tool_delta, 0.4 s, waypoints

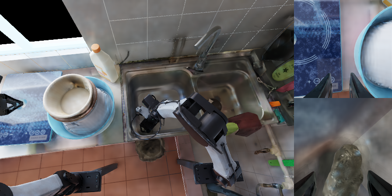R -8 812 139, -41 87 -26, 53 46 71, 68. L -467 463 158, 11 91 40, 99 -14 6, 25. Camera 859, 0 93 36, 100 0 0

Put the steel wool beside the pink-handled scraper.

R498505514500498503501 L500500500500500500501
